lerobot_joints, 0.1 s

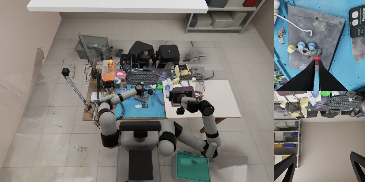R joints 36 70 116 -142 23 -69 -89, 274 -253 421, 78 -1 -62, 1 100 -1, 89. L joints -42 12 -63 -87 -39 47 -80, 462 -25 50, -1 0 -100, -97 23 1, 6. Camera -186 15 1228, 51 -1 -86, -1 -100 0
{"right_j1.pos": 36.0, "right_j2.pos": 69.8, "right_j3.pos": 115.6, "right_j4.pos": -141.7, "right_j5.pos": 23.1, "right_j6.pos": -69.3, "right_j7.pos": -89.3, "right_grip.pos": 99, "left_j1.pos": -41.8, "left_j2.pos": 12.1, "left_j3.pos": -63.2, "left_j4.pos": -86.9, "left_j5.pos": -39.0, "left_j6.pos": 47.1, "left_j7.pos": -80.3, "left_grip.pos": 7}

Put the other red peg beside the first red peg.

{"right_j1.pos": 36.0, "right_j2.pos": 69.8, "right_j3.pos": 115.6, "right_j4.pos": -141.7, "right_j5.pos": 23.1, "right_j6.pos": -69.3, "right_j7.pos": -89.3, "right_grip.pos": 99, "left_j1.pos": -42.8, "left_j2.pos": 17.6, "left_j3.pos": -60.8, "left_j4.pos": -86.7, "left_j5.pos": -38.0, "left_j6.pos": 34.6, "left_j7.pos": -79.7, "left_grip.pos": 4}
